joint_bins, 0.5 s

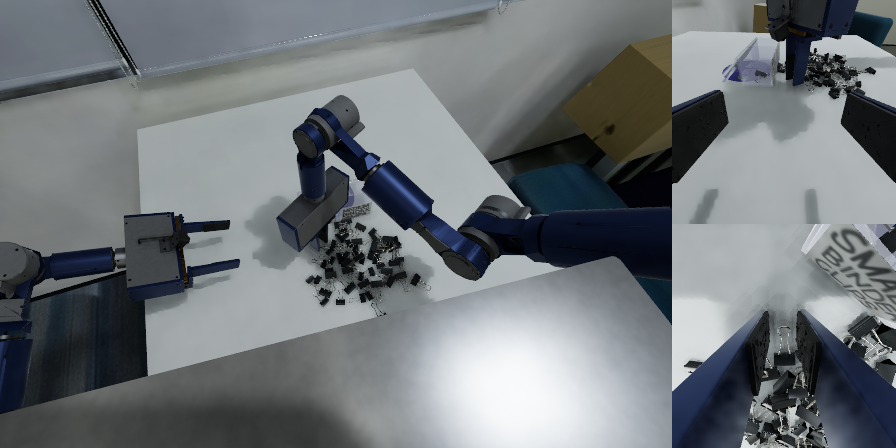R joints -54 106 60 -70 6 108 -2, 461 -60 19, 0 0 -100, 61 -80 0, 19. L joints -94 -86 98 -103 -70 81 69, 464 124 85, 12 -93 -35, -99 -12 0, 86. Torso joints 495. Base. Head -14 58. Camera 117 -14 655, 51 -13 -85, -24 -97 0

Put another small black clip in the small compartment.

126 128 128 131 127 124 128 56 128 128 128 128 128 128 128 255 128 128 128 128 128 128
